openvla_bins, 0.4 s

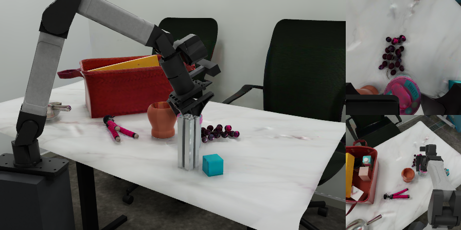R 36 25 1052, 44 79 43, 34 29 -89, 74. Camera 432, -1 -95 -32

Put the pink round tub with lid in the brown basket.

135 127 130 128 128 128 255
